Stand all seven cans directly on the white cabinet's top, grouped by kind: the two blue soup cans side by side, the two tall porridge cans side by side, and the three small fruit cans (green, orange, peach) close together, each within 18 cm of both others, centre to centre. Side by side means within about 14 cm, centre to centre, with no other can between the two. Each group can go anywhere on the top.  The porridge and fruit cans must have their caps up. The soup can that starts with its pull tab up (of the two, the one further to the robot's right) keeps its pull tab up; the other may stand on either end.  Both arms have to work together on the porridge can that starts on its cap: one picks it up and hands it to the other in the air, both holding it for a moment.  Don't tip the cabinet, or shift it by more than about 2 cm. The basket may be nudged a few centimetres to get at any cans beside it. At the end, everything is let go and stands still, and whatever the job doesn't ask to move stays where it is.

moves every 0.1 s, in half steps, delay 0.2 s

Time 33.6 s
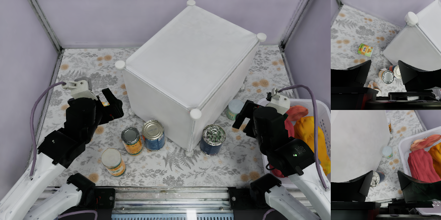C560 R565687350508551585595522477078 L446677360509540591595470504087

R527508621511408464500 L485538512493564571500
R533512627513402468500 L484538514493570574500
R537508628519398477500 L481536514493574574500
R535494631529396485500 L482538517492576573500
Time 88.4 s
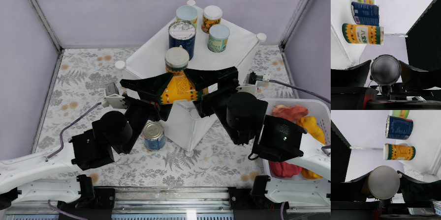C560 R511630348465511593517598495074 L498630344544492590488401497085

R514434504509504530490 L493606481497490557500
R512434503509504530490 L481610452503492566500
R513434501509502527490 L472614432509494575500
R515440502509498515490 L474630410519508597500
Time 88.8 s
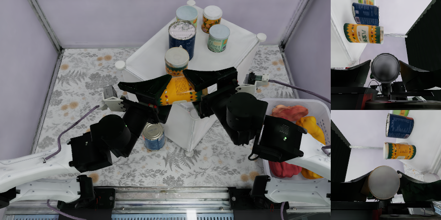C560 R510630347463511592517598495074 L497630341543492590488401496087

R515444502511492505490 L481646400531516619500
R519440503515484491490 L491680425537518642500
R525436506517480480490 L495706452544516658500
R534432510523474467490 L493722488546514662500
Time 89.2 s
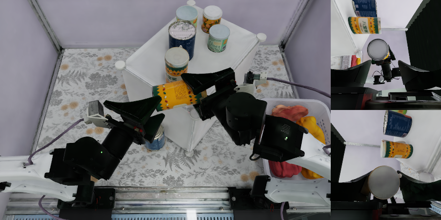C560 R510633346460515590526597495074 L490630325552490585496400491087

R536432511526466455490 L494736501544516666500
R540434519533464445490 L491740511539522662500
R542436524537460438490 L484740518536526660500
R540436535542460434490 L474750526533532661500
